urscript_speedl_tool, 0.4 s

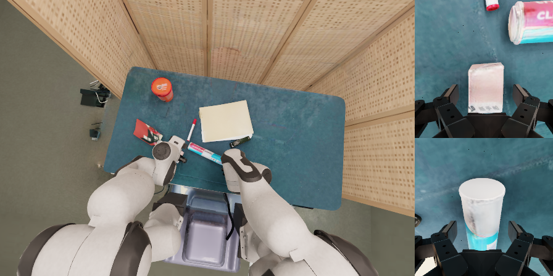R 112 971 13, -38 91 18, -43 0 -90, 70. L -170 971 53, 0 100 0, 88 0 -47, 74. Camera 1003, 0 99 16, 100 0 0

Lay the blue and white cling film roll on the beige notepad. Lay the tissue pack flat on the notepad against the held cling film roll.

speedl(in_tool([0.006, 0.000, 0.012, 0.01, -0.01, 0.00]), a=5) # right
rq_move(225) # right
speedl(in_tool([0.001, 0.000, 0.013, 0.00, -0.01, 0.01]), a=5) # left
rq_move(215) # left
